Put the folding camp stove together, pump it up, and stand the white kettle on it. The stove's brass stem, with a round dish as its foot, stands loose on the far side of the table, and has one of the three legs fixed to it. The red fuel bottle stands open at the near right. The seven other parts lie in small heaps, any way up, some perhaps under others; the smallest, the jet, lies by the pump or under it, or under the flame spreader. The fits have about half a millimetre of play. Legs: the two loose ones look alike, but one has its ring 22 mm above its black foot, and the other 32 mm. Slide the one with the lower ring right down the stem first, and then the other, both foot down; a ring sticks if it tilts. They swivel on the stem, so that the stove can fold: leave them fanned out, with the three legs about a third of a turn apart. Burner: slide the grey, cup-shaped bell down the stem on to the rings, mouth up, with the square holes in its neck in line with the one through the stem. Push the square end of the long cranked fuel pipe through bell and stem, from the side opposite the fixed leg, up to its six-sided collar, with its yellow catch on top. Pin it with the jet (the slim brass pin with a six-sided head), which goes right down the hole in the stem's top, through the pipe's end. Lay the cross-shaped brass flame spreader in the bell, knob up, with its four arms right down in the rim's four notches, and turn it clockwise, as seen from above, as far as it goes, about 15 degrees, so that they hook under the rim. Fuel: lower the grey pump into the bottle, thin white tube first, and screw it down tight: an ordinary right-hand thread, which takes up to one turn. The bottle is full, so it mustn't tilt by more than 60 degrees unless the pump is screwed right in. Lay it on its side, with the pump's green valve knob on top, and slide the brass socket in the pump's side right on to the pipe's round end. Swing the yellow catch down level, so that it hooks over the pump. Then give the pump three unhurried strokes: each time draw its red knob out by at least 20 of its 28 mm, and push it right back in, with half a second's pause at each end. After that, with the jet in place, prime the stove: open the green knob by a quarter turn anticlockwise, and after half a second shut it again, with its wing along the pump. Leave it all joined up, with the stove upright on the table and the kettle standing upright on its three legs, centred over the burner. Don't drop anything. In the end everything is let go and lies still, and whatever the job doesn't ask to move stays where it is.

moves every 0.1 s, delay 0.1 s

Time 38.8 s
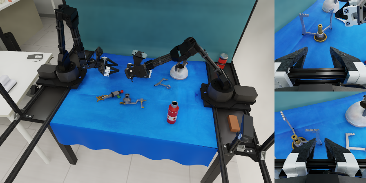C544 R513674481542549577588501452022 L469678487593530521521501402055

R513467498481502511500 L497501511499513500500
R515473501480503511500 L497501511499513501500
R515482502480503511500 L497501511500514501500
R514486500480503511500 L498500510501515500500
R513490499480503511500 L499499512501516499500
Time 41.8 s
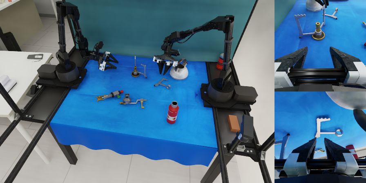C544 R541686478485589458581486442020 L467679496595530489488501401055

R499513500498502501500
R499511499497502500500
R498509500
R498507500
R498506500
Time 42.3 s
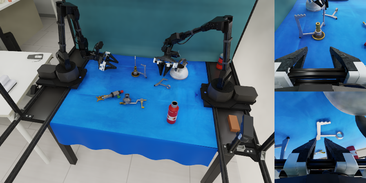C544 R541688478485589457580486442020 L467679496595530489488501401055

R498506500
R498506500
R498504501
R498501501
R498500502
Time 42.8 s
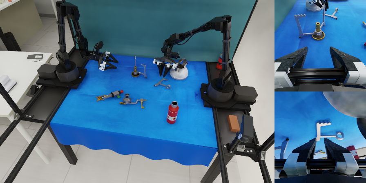C544 R541689478485588456580484441020 L467679496595530489488501401055

hold
hold
hold
hold
hold
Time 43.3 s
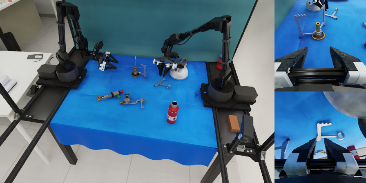C544 R541689478484588456579485441020 L467679496595530489488501401055

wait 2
R499505498506499497512
R499511496512498494512
R499509494510498495508
R499508491507497496500
R501507493506498497500
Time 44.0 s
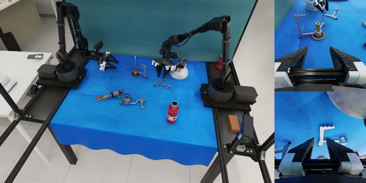C544 R540693479489593466579487440031 L467679496595530489488501401055

R501506494504499497500
R502507493502499498500
R502508494
R502509494
R503511493
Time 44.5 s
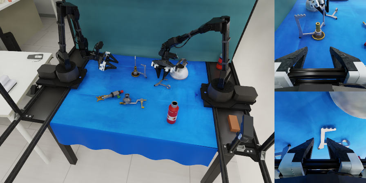C544 R539695479490595470579489440031 L467679496595530489488501401055

R503508492
R503506493
R503504492
R503502493
R503502493
R502502493
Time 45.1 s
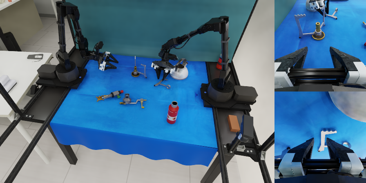C544 R540697478491595470579489440031 L467679496595530489488501401055

R502502495
R502501497
hold
hold
R500500500500500500468
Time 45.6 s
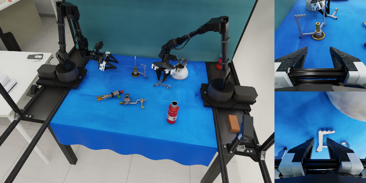C544 R540697477492595469580488441031 L467679496595530489488502401055

R499500500500500500468
R499499500500500500482
R500500500500500500491
R499500500500499500491
R499500500500500500491
R500493500
R500485501
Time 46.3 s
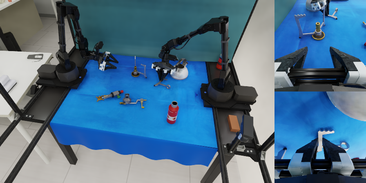C544 R540697476492595469580487441009 L467679496595530489488502401055

R499471501
R497458504
R496466503502500502491
R496480503502500502491
R496490503
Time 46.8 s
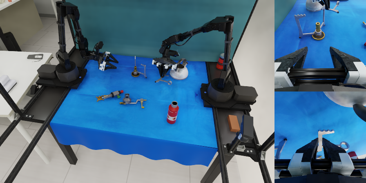C544 R541688476494595468580485442009 L467679496595530489488502401055

R496492504
R496492504
R496493503
R497494503
R498496502
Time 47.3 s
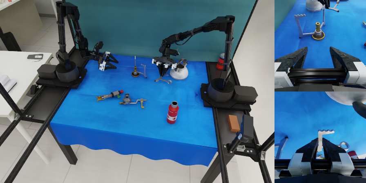C544 R540686476493595469580487441009 L467679496595530489488502401055

R498499502
R500499501
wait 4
R496477501502499500491
R491453501503498500492
R483438502509494501492
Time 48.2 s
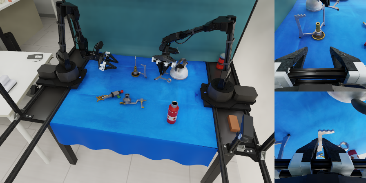C544 R539679477492595471580488441009 L467679496595530489488502401055

R479437500514491501492
R476446501518488501492
R475454502519488501492
R476465503520488500492
R477470504521487500492
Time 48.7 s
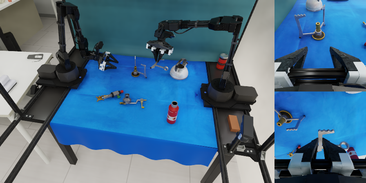C544 R529657479494600495588503452009 L467679496595530489488502401055

R476476503521487501492
R476481504521488500492
R477485505522488500492
R476490504521487500492
R475493505521487500492
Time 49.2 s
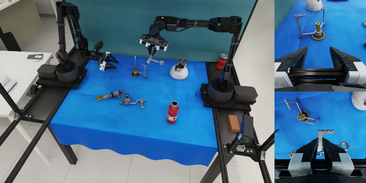C544 R520647480491596525595516472009 L467679496595530489488502401055

R475495505521487499492
R475497505522487499492
R474499504522488500492
R474500504522487500492
R475503503522487499492
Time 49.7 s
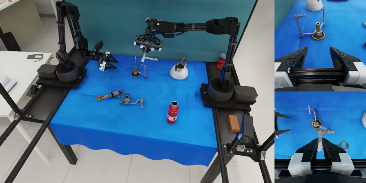C544 R510643482483584551597523496009 L467679496595530489488502401055

R476507503522487498492
R477509502522487498492
R477511503522487497492
R476513502522486497492
R475515501522486498492
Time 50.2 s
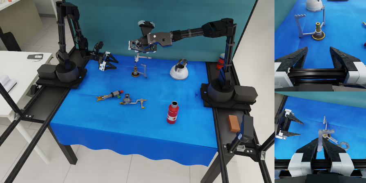C544 R500644484472565571596521519009 L467679496595530489488502401055

R475516501523486498492
R474520500523486497491
R474523500523486497491
R473529500522486497491
R475533500521487497491
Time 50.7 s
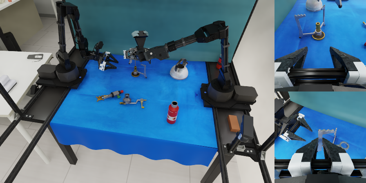C544 R489650486457540581590513541009 L467679496595530489488502401055

R481529499516490496491
R487527498510493496491
R491525498506496497491
R494524498504497498491
R496522499504498498491
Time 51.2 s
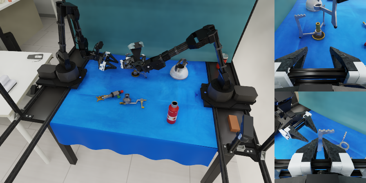C544 R483660486451529582586506550009 L467679496595530489488502401055

R497519499504498497491
R498517499503498497491
R498514499503498498491
R498513500503499498491
R499515500503499498491
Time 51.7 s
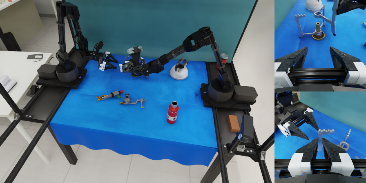C544 R482664486449527582586504552009 L467679496595530489488502401055

R499514500503499498491
R499509500502499498491
R500507500
R500505500
R500505500
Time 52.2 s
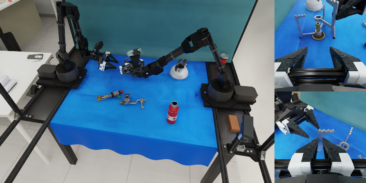C544 R481667486449526582585503552009 L467679496595530489488502401055

R500505500
R501505500
R500503500
hold
hold
hold
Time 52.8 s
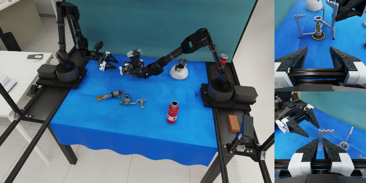C544 R481668486449526582585502552009 L467679496595530489488502401055

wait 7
R501502500
R501505500
R501506500501499499491
R501507501
R501505501
R501503501
R501502501
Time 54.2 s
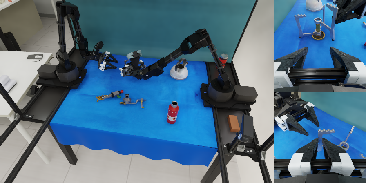C544 R481669486448526582584500553009 L467679496595530489488502401055

hold
R501501501
R501501502
hold
hold
hold
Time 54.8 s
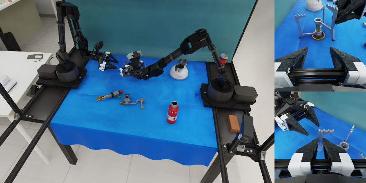C544 R481670486448526582585501553009 L467679496595530489488502401055

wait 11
R500500500
R501502501
hold
hold
hold
hold
hold
hold
hold
hold
R501500500
R500502500500500499491
R501503500
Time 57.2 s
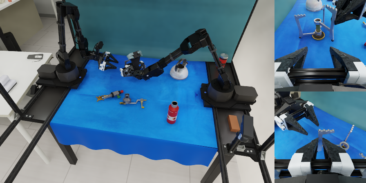C544 R482670486448526582584501553009 L467679496595530489488502401055

R501505500
R501508500
R501507500500500498491
R500509500
R501509500
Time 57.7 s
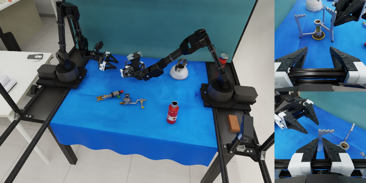C544 R482672486448527581584500554009 L467679496595530489488502401055

R500510500
R500510500
R500509500
R500508501
R500509501500501501491
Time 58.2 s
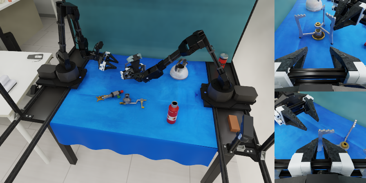C544 R482676486448527581584499554009 L467679496595530489488502401055

R500507501
R500507501
R500506500
R499505500
R500505500
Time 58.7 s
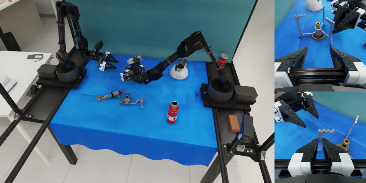C544 R482679486449527581584499554009 L467679496595530489488502401055

R499502500
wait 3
R499502500
hold
R500500500
hold
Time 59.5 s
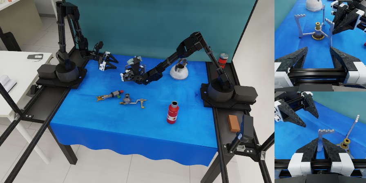C544 R482679486449526582585500553009 L467679496595530489488502401055

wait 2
R501501500500500500514
R500501500500500500514
R500501500500500500511
R500498500
R500497500
R500497500
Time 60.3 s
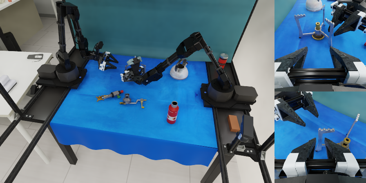C544 R482680486449526582585500553022 L467679496595530489488502401055

R500497500
R500498500
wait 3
R500498500
hold
hold
R505496492500500500505 L498493495507501504500
R510493483500500500505 L496487489515501508500
R509491470497503500500 L494481484518501509500
R504490457495506501500 L491481481516500508500
R501492459495506501500 L493484486512499506500
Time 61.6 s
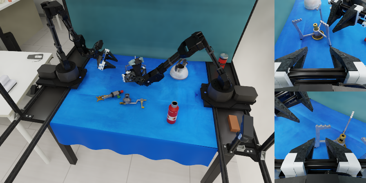C544 R486680480454529584587499548026 L465673492591541495485521403055

R497490457495507501513 L493485486509499504500
R497491459494509501513 L493484486507499504500
R497495455493510500508 L493482484507499504500
R497500465494506500500 L495489489504499503500
R498502465495506499512 L495489489501499503500
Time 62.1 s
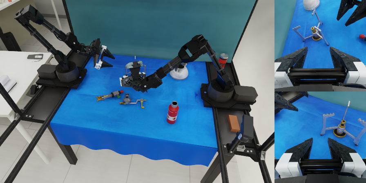C544 R486676464464535586593505537039 L463666485589545500484533407055

R498502462494507499511 L495485489500498503500
R497501454493508499506 L494481484499499504500
R497502463495505499500 L498485488
R498501463495505499500 L500483489497499503500
R498502461494508498500 L500478489496498504500
